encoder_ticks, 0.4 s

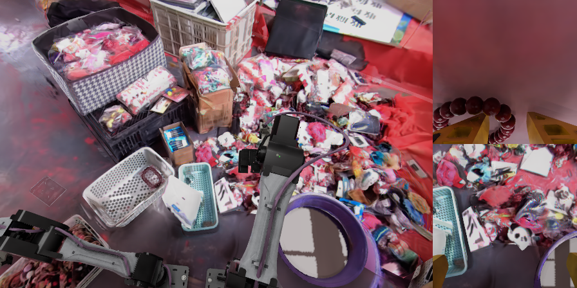R joints -12 77 98 -83 -6 -12, 276 -168 313, 48 1 -88, 3 -100 1, 94. L joints 85 147 128 -82 15 -70, 85 572 15, 24 -21 -95, 42 90 -9, 30. Camera -100 -50 936, 57 3 -82, 9 -100 2
1916,2920,3161,1105,1977,1911,94,3011,3719,3508,1110,2217,1255,30

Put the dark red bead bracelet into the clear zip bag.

1916,2920,3161,1105,1977,1911,94,3000,3715,3501,1114,2215,1259,29
